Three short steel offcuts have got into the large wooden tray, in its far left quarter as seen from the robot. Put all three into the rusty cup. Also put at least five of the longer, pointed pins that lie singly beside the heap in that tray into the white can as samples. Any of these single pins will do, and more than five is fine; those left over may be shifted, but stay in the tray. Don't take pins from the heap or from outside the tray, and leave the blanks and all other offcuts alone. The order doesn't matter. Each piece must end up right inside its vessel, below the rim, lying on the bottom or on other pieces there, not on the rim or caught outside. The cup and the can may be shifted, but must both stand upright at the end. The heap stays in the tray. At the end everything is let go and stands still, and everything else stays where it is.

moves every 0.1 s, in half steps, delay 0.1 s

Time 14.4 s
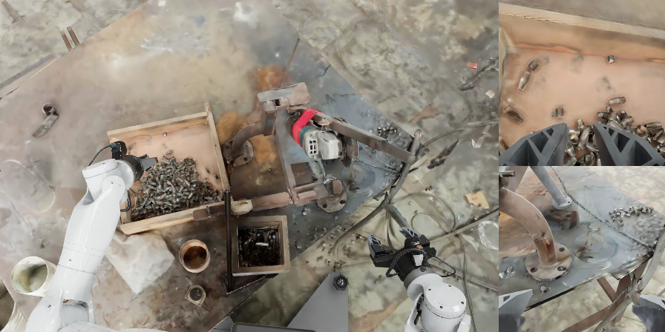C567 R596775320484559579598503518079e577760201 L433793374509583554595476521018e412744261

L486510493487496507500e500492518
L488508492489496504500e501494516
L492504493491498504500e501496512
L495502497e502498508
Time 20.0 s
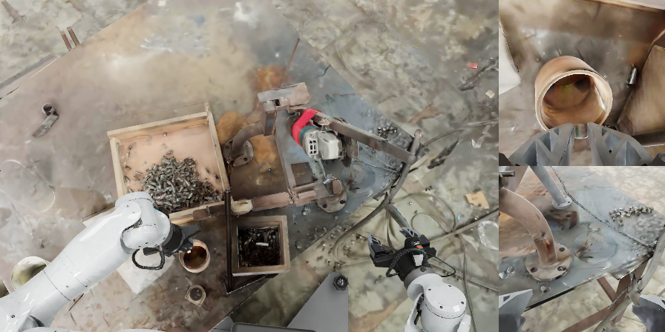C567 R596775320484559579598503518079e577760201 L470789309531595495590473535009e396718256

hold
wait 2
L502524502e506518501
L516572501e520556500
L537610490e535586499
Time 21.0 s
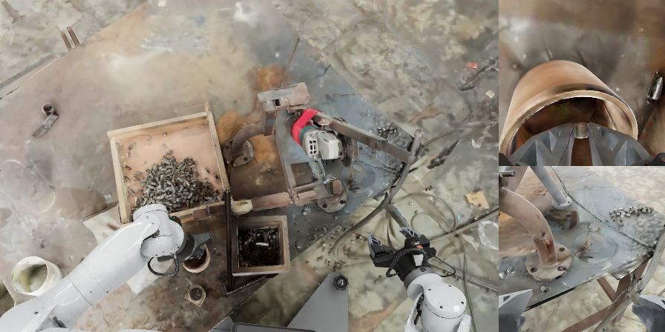C567 R596775320484559579598503518079e577760201 L475807308530595495590473535009e402731256

hold
hold
L500500500500500500510
L500500500500500500510
L494480501500500500507
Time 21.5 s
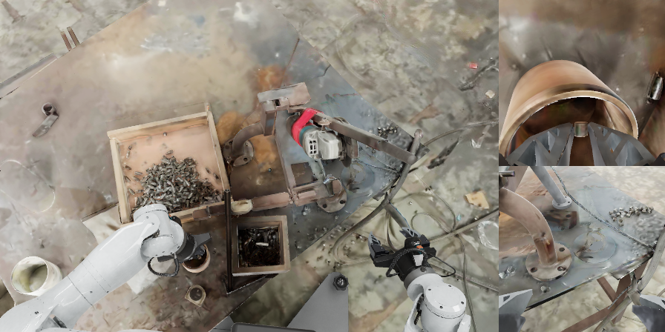C567 R596775320484559579598503518079e577760201 L475807308530595495590473535014e402731256

L488462502
L479440507
L477430507e475436507
L474438520e482444510
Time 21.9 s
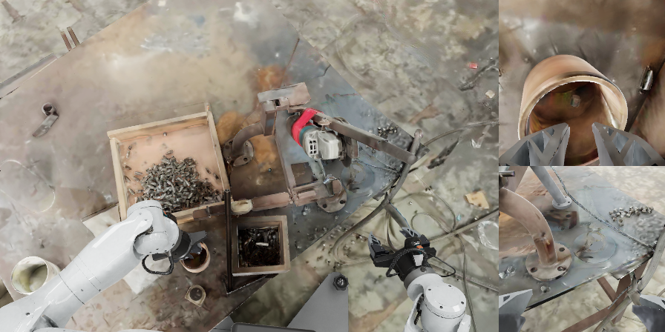C567 R596775320484559579598503518079e577760201 L473799308531595494590473536017e399726256

L474450530
L484474520
L492490512
hold
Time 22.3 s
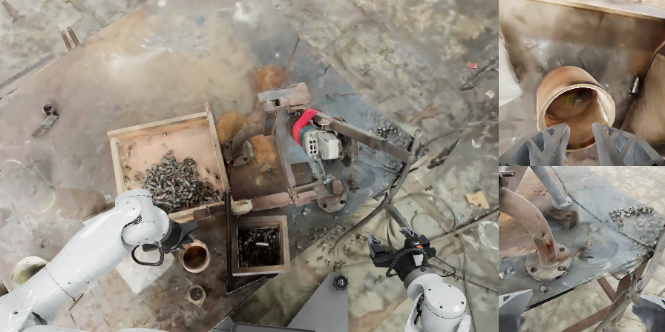C567 R596775320484559579598503518079e577760201 L469791312530595495590473535017e397719257

hold
L494496501
L490494502
L487494505
L489494504
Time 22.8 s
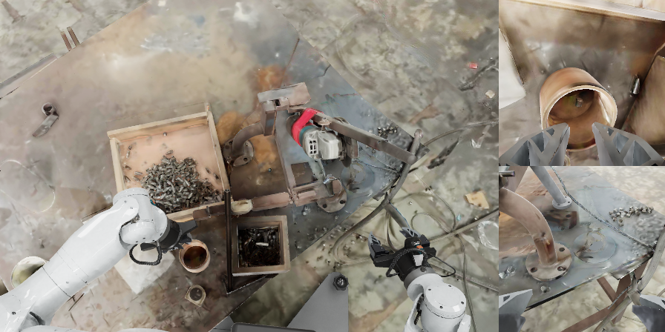C567 R596775320484559579598503518079e577760201 L468790312530595495590473535017e396717257

L488494502
L490496502
L490496502
L492496502
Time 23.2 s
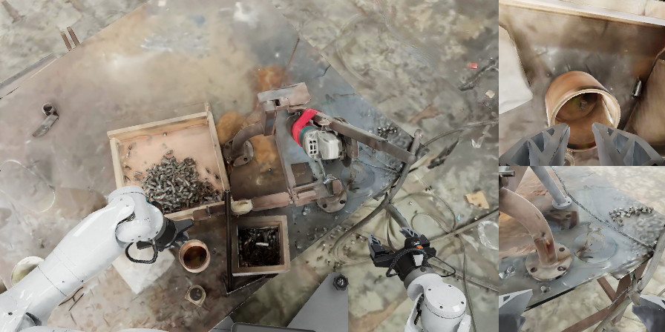C567 R596775320484559579598503518079e577760201 L465789313530595495590473535017e396715257

L492496502
L494498501
L492498502
L492498502e497484503
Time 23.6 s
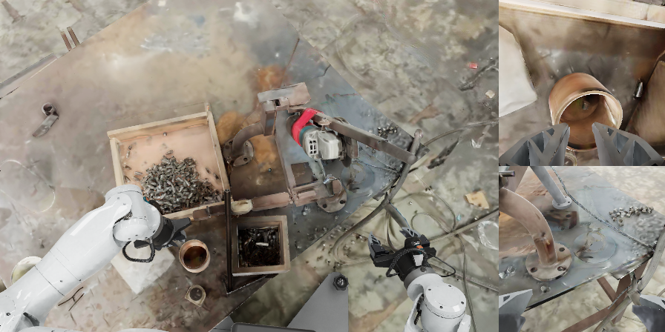C567 R596775320484559579598503518079e577760201 L464788314530595495590473535017e395714256

L492496502
L492496502
L492496502
L492496502
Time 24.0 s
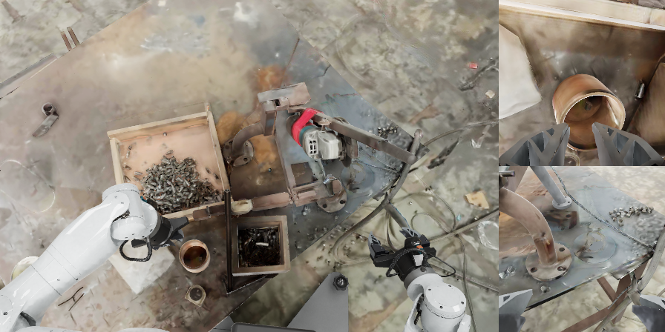C567 R596775320484559579598503518079e577760201 L462788314530595495590473535017e395711256

L492496502
L497498503
hold
hold
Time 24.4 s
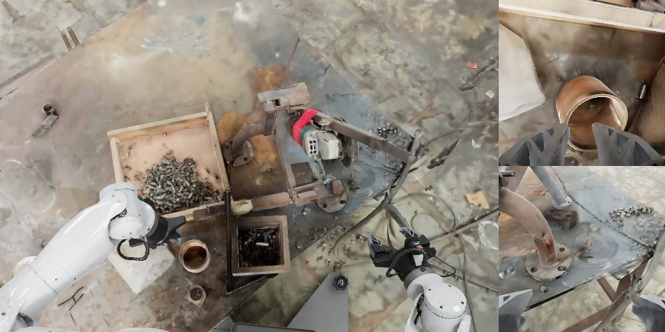C567 R596775320484559579598503518079e577760201 L461787314530595495590473535017e395710256

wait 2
L498500509e500504502
L491506535508496500500e503512505
L482514571516492501500e506522511
L475520602523488503500e512532518
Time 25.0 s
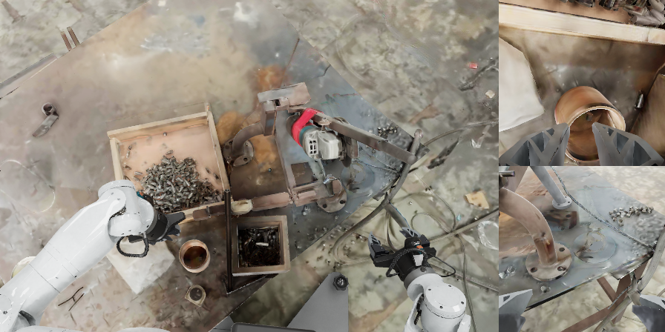C567 R596775320484559579598503518079e577760201 L460788319530595499589472536017e395712257

L467522624528486504500e516538527
L464522637532486506500e521542532
L459520646533488509500e525542542
L461514645533490511500e531538549
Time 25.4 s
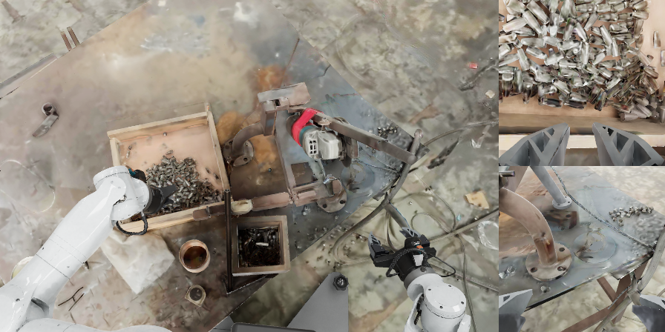C567 R596775320484559579598503518079e577760201 L453792345525594522587468537017e399720263

L465508642532494514500e534532554
L469502633530496514500e536526556
L477496623526500517500e536520556
L482492606522502518500e536512552
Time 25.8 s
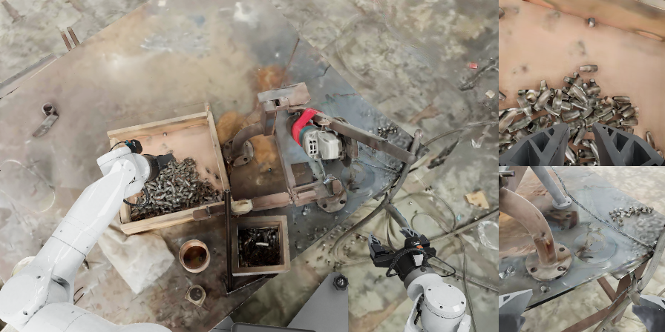C567 R596775320484559579598503518079e577760201 L446794374514589544590470533017e405726273

L488488586519502514500e530506543
L489490564515502511500e521502532
L494494538508502507500e514500519
L499496516e506500509
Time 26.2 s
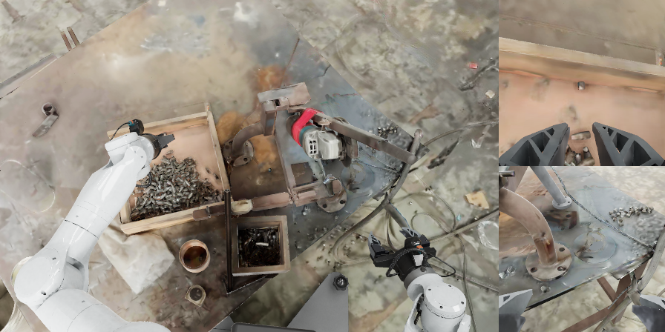C567 R596775320484559579598503518079e577760201 L443792389507584554593474528017e410728280

L499498504
hold
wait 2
L498510502500500502500e505504505
L499528513498500509500e520510518
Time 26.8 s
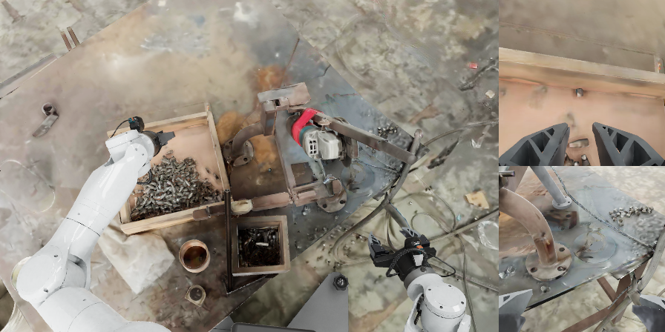C567 R596775320484559579598503518079e577760201 L443791391506584555593475527017e412728282

L501554524493498514500e541518538
L505568534490500521500e560520553
L504572536489502527500e574518560
L506564536490504531500e582512560
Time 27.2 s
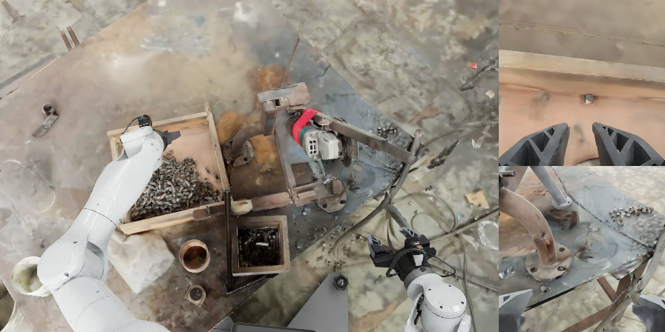C567 R596775320484559579598503518079e577760201 L443802396496586551595488528017e421731289

L505550534491506533500e585506555
L504532530493506532500e580500548
L503516524495504526500e565494537
L501506516497502517500e541494522
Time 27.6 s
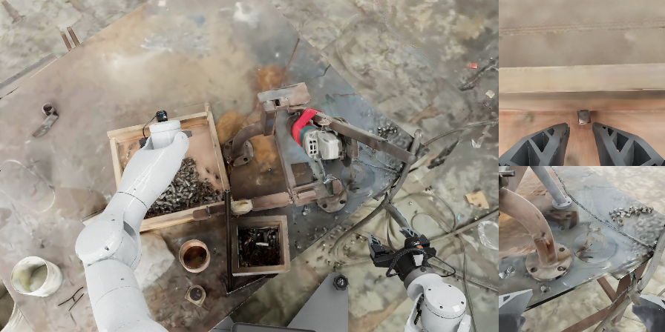C567 R596775320484559579598503518079e577760201 L444811402479586546596511524017e435732299

L495500507498500509500e519496510
hold
hold
hold
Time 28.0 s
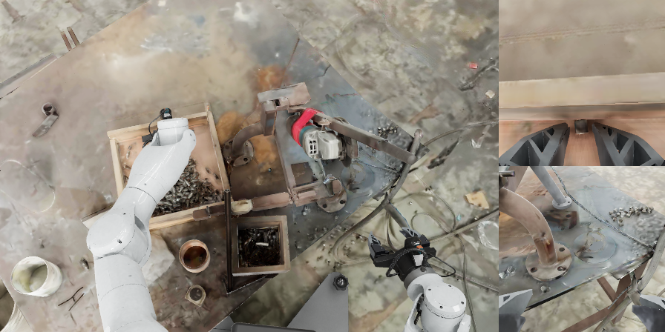C567 R596775320484559579598503518079e577760201 L444812404474585545596516523017e440732302

hold
L500500500500500500488
L500500500500500500488
L500500500500500500495
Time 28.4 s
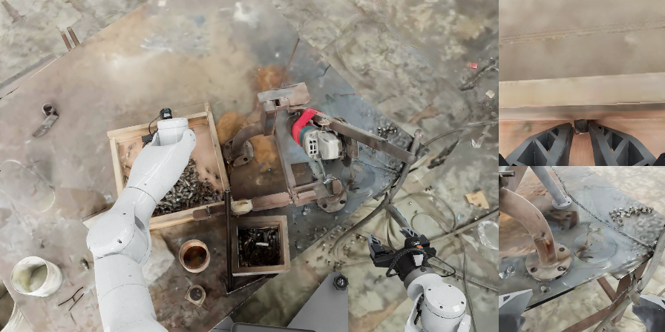C567 R596775320484559579598503518079e577760201 L444812404474585545596517523010e440732302

hold
hold
hold
L506482491
L511466483
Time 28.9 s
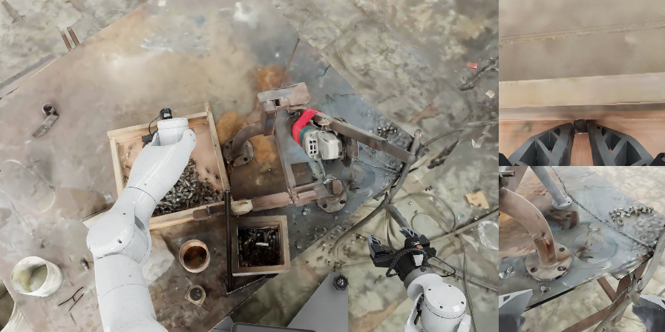C567 R596775320484559579598503518079e577760201 L444811404474585545596517524009e439731301

L521446473
L525434464
L529438455
L530450449
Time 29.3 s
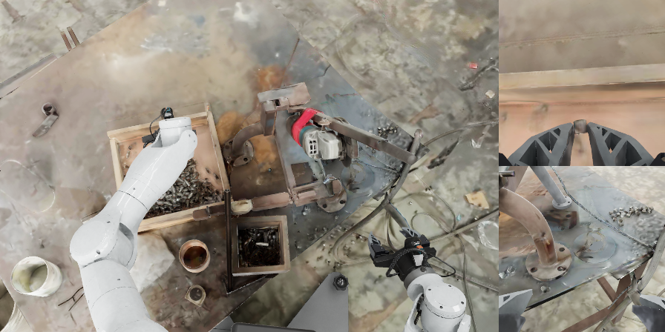C567 R596775320484559579598503518079e577760201 L447800398473585545595518524009e432731298

L525458444
L523458444
L513476467
L508494488
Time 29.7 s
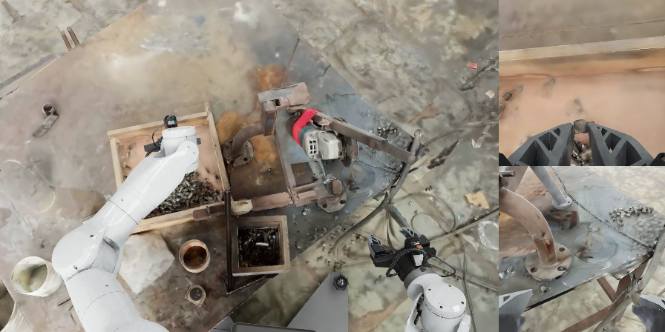C567 R596775320484559579598503518079e577760201 L451791387474585545596517524009e424731293

hold
hold
hold
L502498498500502498500e496496499
L508490498502504498500e490488500
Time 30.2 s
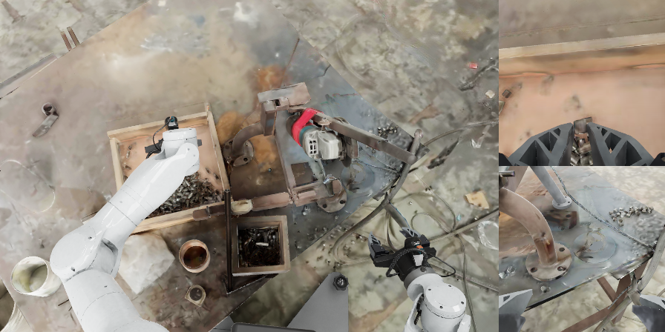C567 R596775320484559579598503518079e577760201 L452791386474585545596517523009e423730292

L516482497502508498500e484474503
L525472493502512498500e479460507
L525468484499514496500e473448506
L523470473495516495500e467440501
